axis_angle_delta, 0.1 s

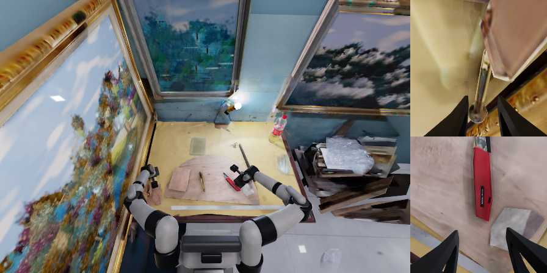R 405 -224 127, 15 14 -98, 64 -77 -1, 49. L 506 421 32, 25 36 -90, -43 87 24, 29. Camera -57 30 1223, 62 -2 -79, -1 -100 2

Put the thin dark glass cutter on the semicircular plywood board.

right position: 0.0 0.0 0.0; gripper: 5.0
left position: 0.1 0.1 -0.6; rotation: -0.59 0.81 -0.06 0.3; gripper: 3.0
